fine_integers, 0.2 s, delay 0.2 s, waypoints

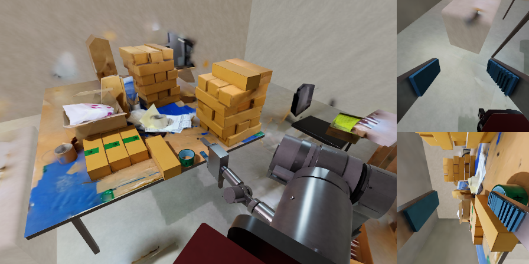R 404 -641 156, 91 -42 1, 1 0 -100, 74. L 465 379 2, 74 2 -67, 2 -100 -1, 74. Base. Head -55 35. Camera 22 -62 735, 47 -67 -58, -82 -58 0
40446,-64136,15585,-9704,15132,-15199,7400,46452,37896,198,-28611,-183,-12612,7400,0,0,0,-9555,6193

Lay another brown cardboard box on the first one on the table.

37036,-71279,21225,-9670,15292,-15206,7400,46459,37855,201,-28591,-189,-12617,7400,2,-7,-1,-9543,6189
